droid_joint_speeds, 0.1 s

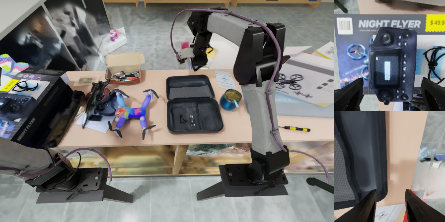R joints 18 138 128 -68 4 -76, 495 -162 93, 21 0 -98, 98 6 21, 36. L joints 40 85 84 -75 -10 -41, 213 528 228, 8 30 -95, 99 -14 3, 73. Camera -87 -1 558, 56 -2 -83, -3 -100 1

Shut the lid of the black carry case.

[0.00, 0.00, 0.00, 0.00, 0.00, 0.00, 0.59, -0.24, -0.19, 0.23, -0.31, 0.10, 0.38, 0.17]
